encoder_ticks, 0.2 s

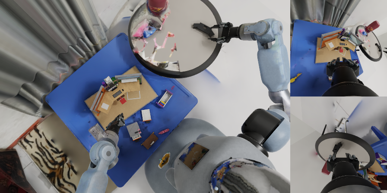R joints 99 -56 -101 101 164 20 78, 364 -541 199, 62 16 -77, -54 80 -27, 53. L joints -15 -28 70 -118 -126 22 -30, 409 70 182, 28 -50 -82, -26 -86 44, 16. Camera 267 52 1304, 10 -11 -99, -73 -69 0
3178,1412,900,3201,3914,2276,2940,53,1882,1726,2849,703,611,2301,1702,16

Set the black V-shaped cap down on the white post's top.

3211,1387,930,3170,3905,2325,2964,54,1860,1723,2874,703,607,2292,1709,16
